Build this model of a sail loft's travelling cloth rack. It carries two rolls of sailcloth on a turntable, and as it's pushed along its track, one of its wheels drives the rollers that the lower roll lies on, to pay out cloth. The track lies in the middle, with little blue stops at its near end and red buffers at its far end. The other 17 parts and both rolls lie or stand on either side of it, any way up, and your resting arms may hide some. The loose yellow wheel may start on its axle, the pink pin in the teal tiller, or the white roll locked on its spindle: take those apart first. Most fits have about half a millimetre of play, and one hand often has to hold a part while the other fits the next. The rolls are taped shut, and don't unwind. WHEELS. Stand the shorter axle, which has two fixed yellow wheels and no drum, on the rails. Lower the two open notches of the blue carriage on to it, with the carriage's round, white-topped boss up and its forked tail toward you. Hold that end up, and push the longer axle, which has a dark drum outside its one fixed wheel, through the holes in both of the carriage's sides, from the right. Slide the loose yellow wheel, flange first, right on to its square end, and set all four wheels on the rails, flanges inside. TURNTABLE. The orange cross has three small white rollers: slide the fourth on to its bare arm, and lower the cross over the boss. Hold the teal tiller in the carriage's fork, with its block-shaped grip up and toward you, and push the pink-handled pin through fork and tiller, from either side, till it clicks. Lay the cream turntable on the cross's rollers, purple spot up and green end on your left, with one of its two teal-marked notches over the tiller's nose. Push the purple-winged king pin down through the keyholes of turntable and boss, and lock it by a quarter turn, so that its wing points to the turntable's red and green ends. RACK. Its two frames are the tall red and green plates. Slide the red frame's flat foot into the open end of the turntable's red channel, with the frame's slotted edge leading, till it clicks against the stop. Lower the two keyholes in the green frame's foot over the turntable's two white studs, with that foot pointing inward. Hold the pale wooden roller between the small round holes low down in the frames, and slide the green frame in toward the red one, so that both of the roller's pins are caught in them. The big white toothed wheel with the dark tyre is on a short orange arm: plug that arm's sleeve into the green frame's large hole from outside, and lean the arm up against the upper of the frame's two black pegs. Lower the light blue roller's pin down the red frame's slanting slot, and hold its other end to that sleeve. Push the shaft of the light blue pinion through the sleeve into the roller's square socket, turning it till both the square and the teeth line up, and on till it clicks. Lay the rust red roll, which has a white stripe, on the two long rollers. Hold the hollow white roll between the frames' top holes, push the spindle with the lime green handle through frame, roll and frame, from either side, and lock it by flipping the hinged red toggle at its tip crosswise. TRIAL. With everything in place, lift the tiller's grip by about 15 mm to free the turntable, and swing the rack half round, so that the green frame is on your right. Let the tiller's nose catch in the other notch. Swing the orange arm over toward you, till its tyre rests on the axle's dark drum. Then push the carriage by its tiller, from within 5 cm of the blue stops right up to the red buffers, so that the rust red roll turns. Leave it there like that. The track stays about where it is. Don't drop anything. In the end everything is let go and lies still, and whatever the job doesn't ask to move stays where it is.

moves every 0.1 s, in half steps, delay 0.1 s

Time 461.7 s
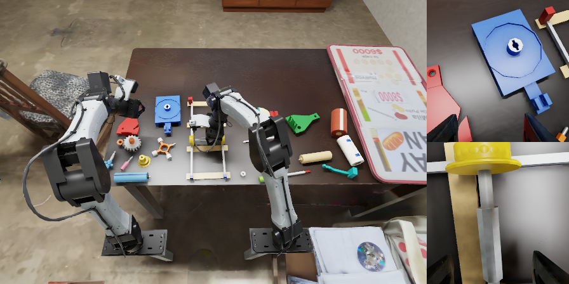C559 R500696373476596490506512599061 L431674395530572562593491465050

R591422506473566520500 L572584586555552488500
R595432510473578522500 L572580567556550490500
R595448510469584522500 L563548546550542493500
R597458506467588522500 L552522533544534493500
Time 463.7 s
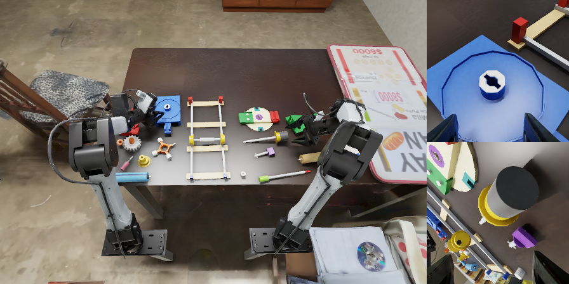C559 R581688371432567529532564430061 L444692406555548568578501437050

R533536516497546518500
R523528519503534512500
R515510517506520506500
R509502513508512503500
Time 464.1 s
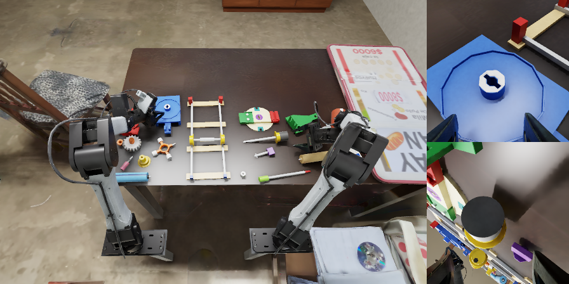C559 R585694372434565539514561422061 L444692406555548568578501437050

R506496508508506503500
R504496504508504503500
R502496500508504503500
R502496500508504503500
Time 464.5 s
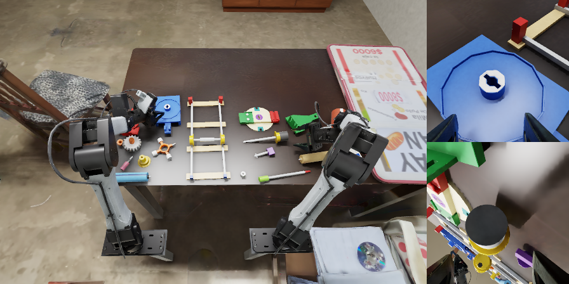C559 R585694373435564541512562422061 L444692406555548568578501437050

R502496500506502504500
R502490502
R500488504
R500490502
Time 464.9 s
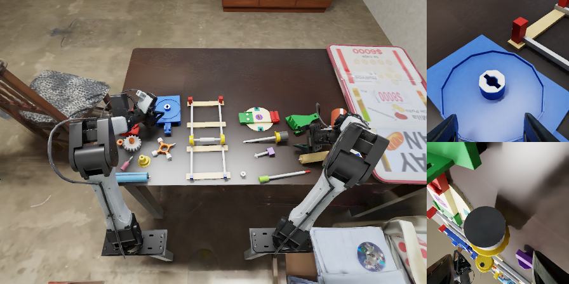C559 R585694373434562543510563423061 L444692406555548568578501437050

R500492500
R500494500
R500494500
R500494500
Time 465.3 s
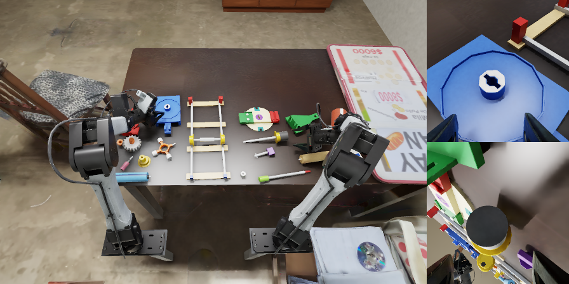C559 R585694373434562543510564423061 L444692406555548568578501437050

hold
hold
hold
hold
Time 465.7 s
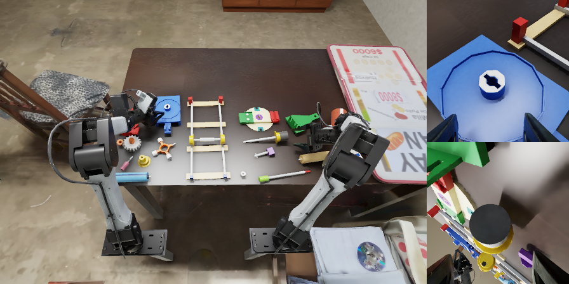C559 R586693373434562543510564424061 L444692406555548568578501437050

R490512505 L507506510
R479522511498496500500 L515512519
R469530518 L522518533
R465536522 L523520543
R465540520 L515508551
R473540518 L509496550506494500500
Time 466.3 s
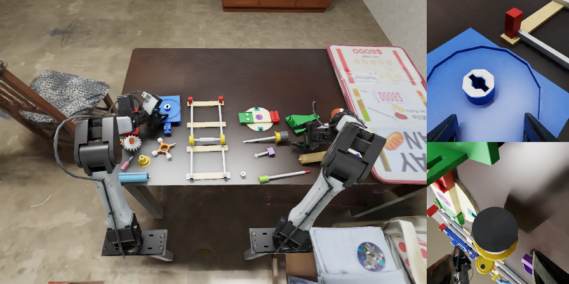C559 R581695376434562543513565425061 L449698408556551565576499435050

R481540513 L505490546508494499500
R483540511 L505490542508496499500
R483540509494502502500 L505492540508496499500
R484538507494500502500 L502492534508496499500
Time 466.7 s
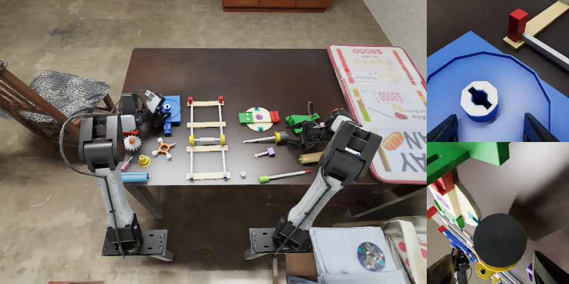C559 R580697377435562544513566426061 L450698412556551566577499436050

R484538507492500503500 L502494532506496500500
R484540507492500503500 L504496532506496498500
R482542505490502503500 L504498532506496498500
R486542503490502505500 L502496528504496498500
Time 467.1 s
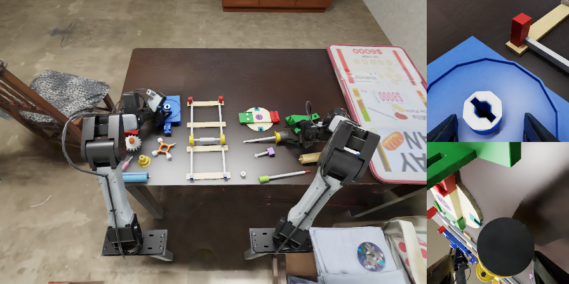C559 R578697379435562544514567427061 L451698413556550567577500436050

R488542499490502505500 L500496524
R492538499490502503500 L497498520
R492538497490502505500 L497498518
R492538497490500505500 L497498518
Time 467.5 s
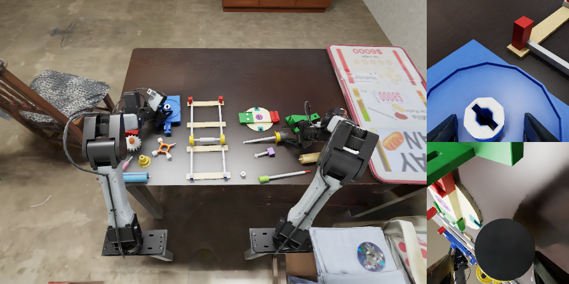C559 R578698379435562544513567427061 L451698414556549567577500436050

R492536497490500505500 L497498518
R492532497490500503500 L499498516
R494522498492500503500 L499498510
R496510498 L498498506
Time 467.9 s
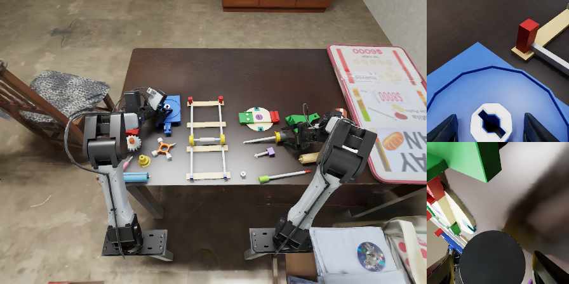C559 R577701379434562542512565425061 L451698416555549568578500437050

R500506500
hold
hold
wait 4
R502500500500500498460 L500498500502500502460
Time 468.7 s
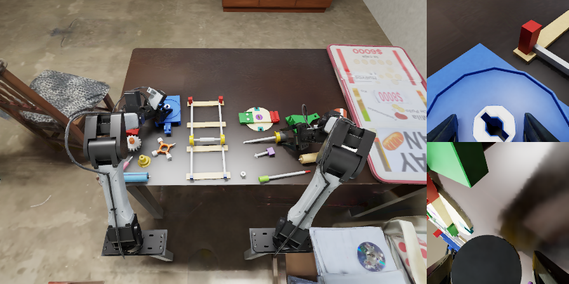C559 R576702379433562542512564424061 L451698416555549568578500437050

R502500500500500498460 L500498500502500500460
R502500500500500498460 L500498500500500500469
R502500500500500498461 L500500498500500500474
R502500500500500498461 L500500498500500500474
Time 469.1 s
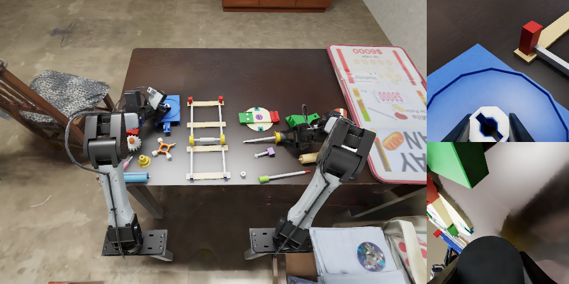C559 R576702379434562542512564424040 L451698417555549568578500437027

R502500500500500498461 L500498498500500500474
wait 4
R500484500 L500484498
R500468500500500500490 L500470498
R502442498 L502442496
R504416496 L506416496
R499388480496502504490 L519392483498502500490
R494364466497504508490 L532372474500502500490
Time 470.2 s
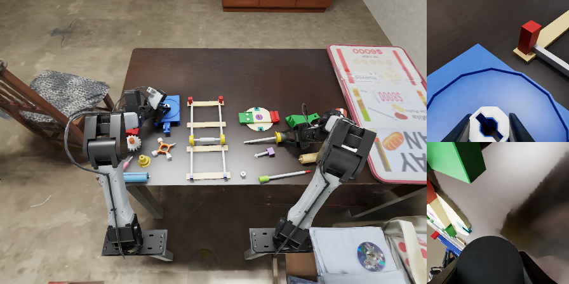C559 R577700378435565539513560421040 L451697415554552566579497438027

R486348439493504510490 L559356458502504500490
R481348415487506515490 L579342447508506497490
R472372400481508517490 L600348429510508497490
R459398394477506519490 L609362419508508495490
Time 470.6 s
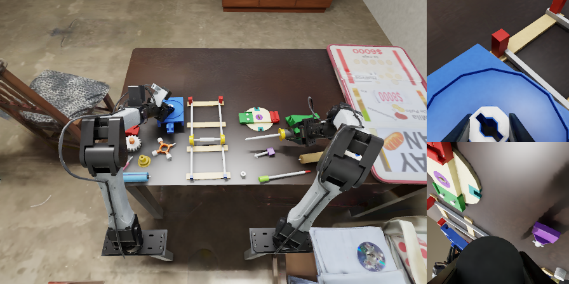C559 R576682369434566537509555417040 L461687406554558561578494438027

R440456404475504520490 L613390411506506496490
R422510409469504522490 L612410407502502494490
R417550419467506522490 L606424401502500494490
R420564435471508520490 L600426399504498494490
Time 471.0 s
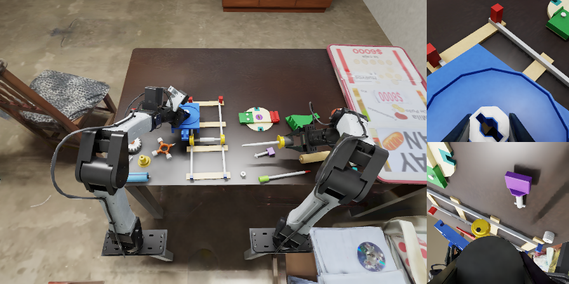C559 R567684354430566527505541409040 L481682389556563554575489435027

R435552454483508513490 L588424398507496492490
R448540465491510509490 L580422399509496491490
R465518480498510504490 L563430414511494489490
R473504490502508504490 L548442429513494489490
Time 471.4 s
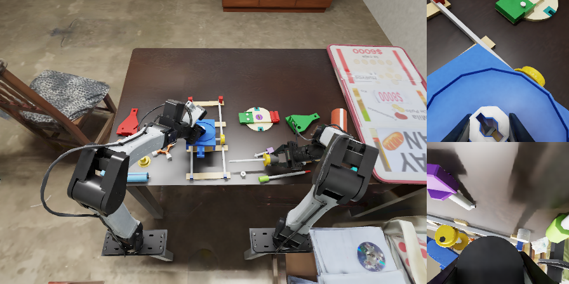C559 R557696345427566518502528404040 L495681369557567548573486433027

R486490503504508504490 L526452462515492489490
R490482507506506506490 L513458487517492489490
R492478505506504506490 L508458505517492489490
R490476501504504506490 L506458508515494489490
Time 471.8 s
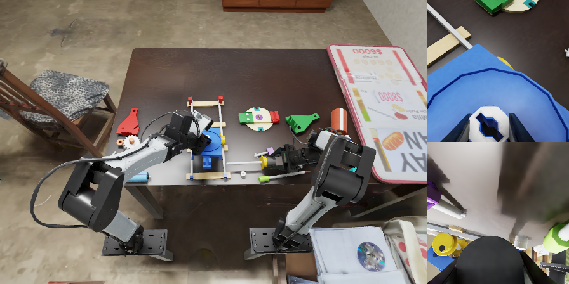C559 R557698345429567520500528404040 L498681363555567550575487435027

R490476499505504508490 L506456506513496489490
R490476499505504508490 L506458504511498489490
R490478499505502508490 L506458504511498489490
R490480501503502508490 L506458504511500489490
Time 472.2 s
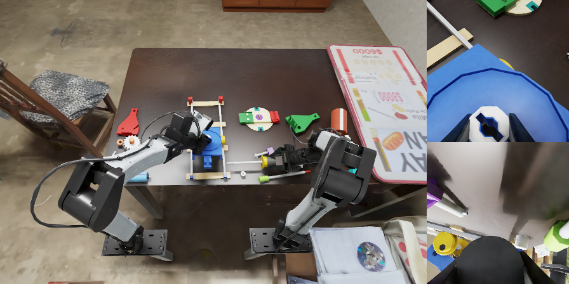C559 R557696345429567521500530405040 L498681363555566551576486436027

R490486499501502508490 L504458506511500491490
R492492499498502506490 L506460508513500491490
R494494496 L507462512514502493490
R496496496 L507470512512502493490
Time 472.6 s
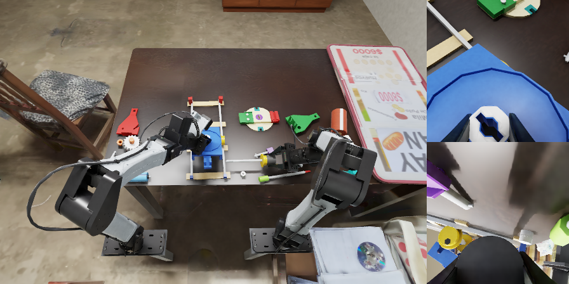C559 R556695346428565523498531405040 L497679363556565552576486437027

R498498494 L507478512510502495490
R498500494 L506486508506502498490
R498500496 L504490506
L504492504
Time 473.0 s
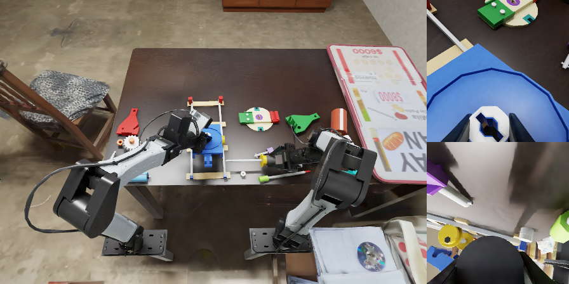C559 R556695345427565522498530405040 L498677363557562554576486436027

L504492504
L504492504
L502494504
L502494504
L504494504
L504494504
L502494504
L502494504
L502496502
hold
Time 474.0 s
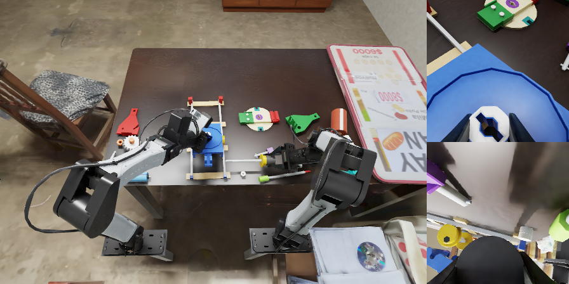C559 R555695345427565522498530405040 L498676364557561554575487436027

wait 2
L502502494
L501502490
L501502486500500498490
L501504482
L501504482
L499508484
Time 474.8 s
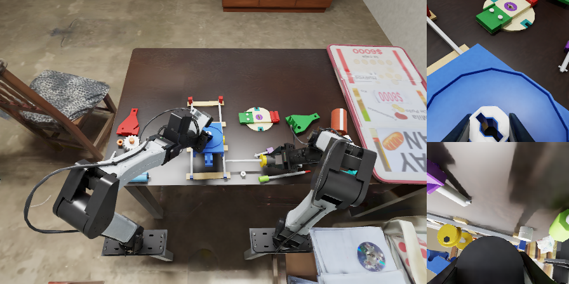C559 R555695345427565522498530405040 L499675364558560555575487435027

L497516484
L495520484494498500490
L493522484494498500490
L495522484494498500490
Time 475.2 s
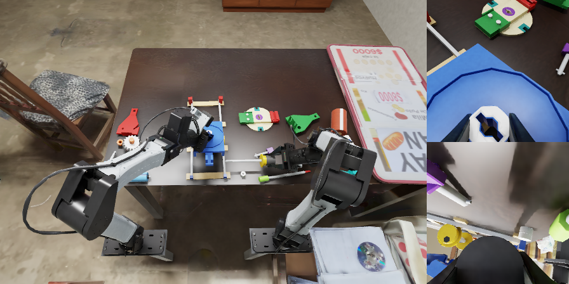C559 R555695345427565522498530405040 L499674364559559555574487434027

L495520484494498500490
L497512488
L498504494
hold
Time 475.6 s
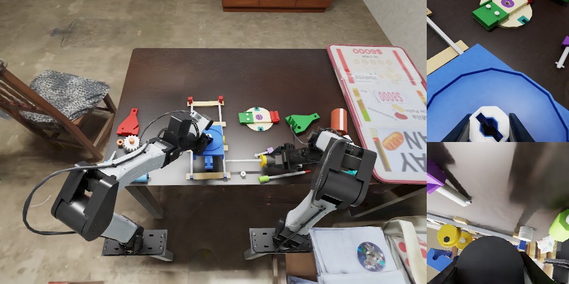C559 R555695345427565522498530405040 L499677362558561554575486435027

hold
hold
L498504500
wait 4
L496506502500498496490
L494508502501496490490
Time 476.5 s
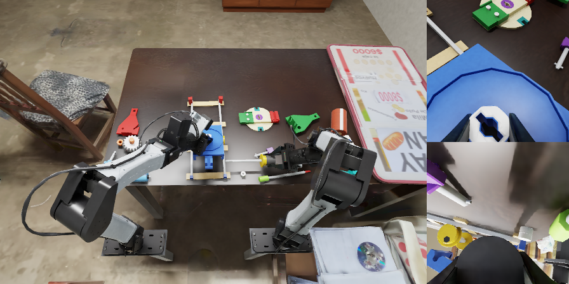C559 R555695345427565522498530405040 L499676361559560554575485435027

L492512503501496488490
L494510502501496488490
L502502504501498490490
L506500506503500490490
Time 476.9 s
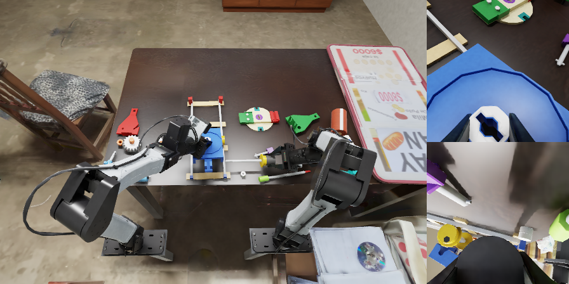C559 R555695345427565522498530405040 L498680360559559555576483437027

L502498506503500492490
L496502506
L492504505
L492502505
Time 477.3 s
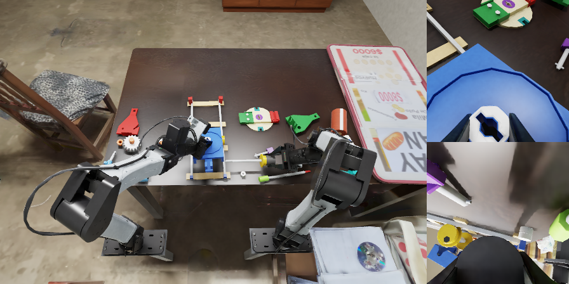C559 R555695345427565522498530405040 L498680360560557556575482437027

L494502504
L498504502500504498490
L502504500498504502490
L502506502498504506490
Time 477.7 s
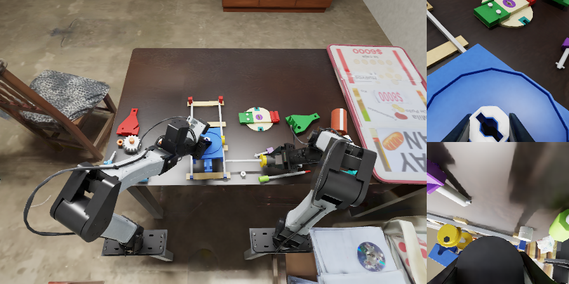C559 R555695345427565522498530405040 L498680360560557556575482437027

L504510502499504510490
L502512502499504512490
L502516502497504512490
L504520502497502512490
L502518504497502510490
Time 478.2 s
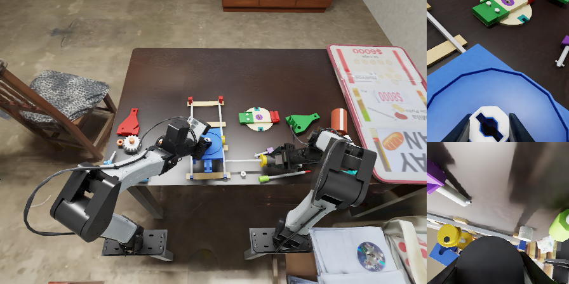C559 R555695345427565522498530405040 L498681359560558555575483436027

L500516506499502510490
L499516508497500508490
L499516508497500508490
L499516508497500508490
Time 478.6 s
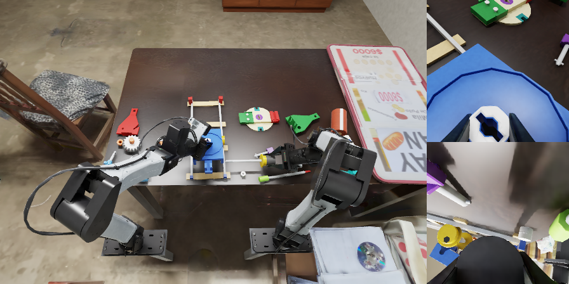C559 R556695345427565522498530405040 L498681359560558555575484436027

L499516508497500508490
L499514508497500508490
L500510504496500506490
L500504502
hold
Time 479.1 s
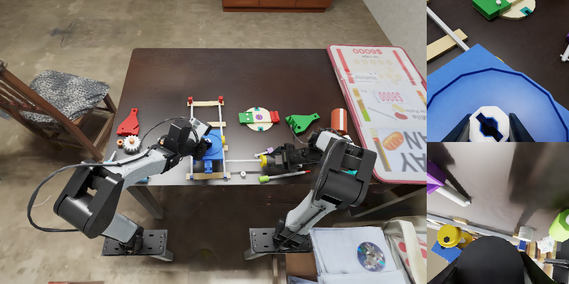C559 R556695345427565522498530405040 L498683360558561554575485436027

hold
L502506500
L502512498
L502520496
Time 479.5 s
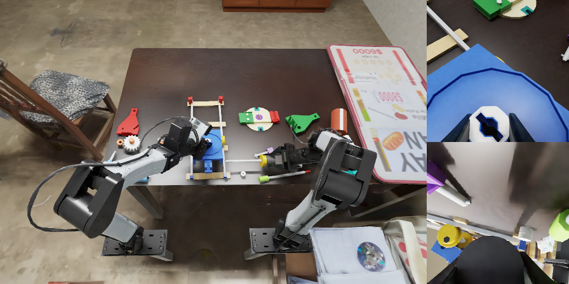C559 R556695345427565522498530405040 L498683360558561554576485436027

L502522496
L502518496
L502518494
L500520494
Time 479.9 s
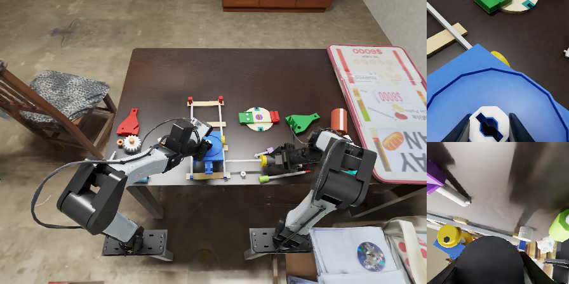C559 R556695345427565522498530405040 L499685360557562553576485436027

L499524490
L497530488
L497530488
L497524490
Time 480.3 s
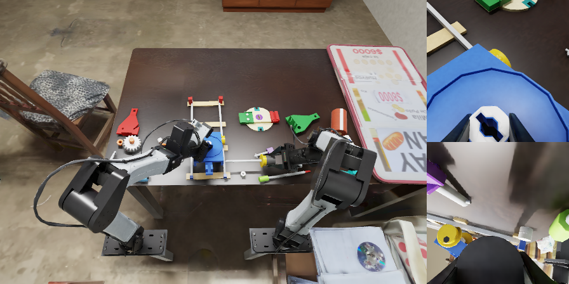C559 R556695345427565522498530405040 L499688360557562554575486436027

L497518492
L497514492
L497512492
L497512490
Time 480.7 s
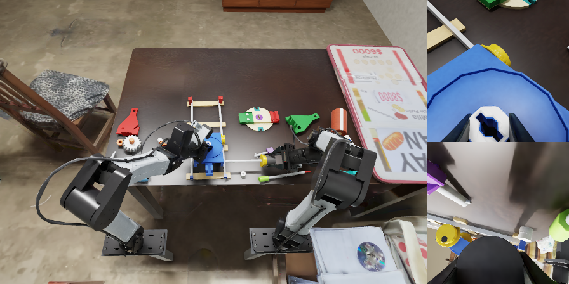C559 R556695345427565522498530405040 L499688360557562554575486436027

L497514490
L497512492
L500504496
hold
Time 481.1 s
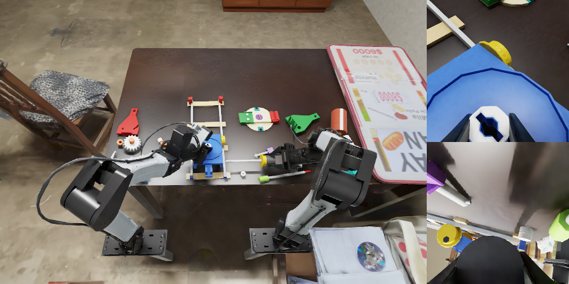C559 R556695345427565522498530405040 L499690359558561554575486436027

hold
hold
hold
R502502496
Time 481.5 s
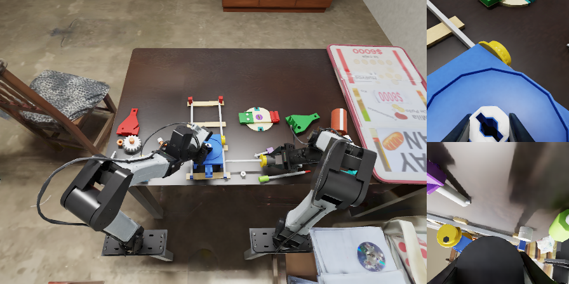C559 R556695345427565522498530405040 L499690359558561555575486436027

R501506492
R501506492
R502504494
R504502500
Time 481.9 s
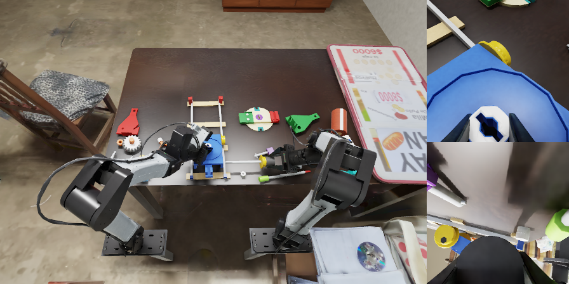C559 R555695344427565521498529404040 L499690359558561555575486436027

R504500500
R504500500
hold
R496500500500498498490
R490498501
R486498499
R484498499
R484500501
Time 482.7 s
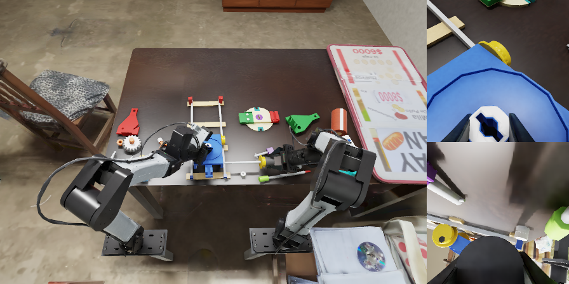C559 R554695344427565520499529404040 L499690359558561555575486436027

R484502505
R482502505
R478502503
R478500501
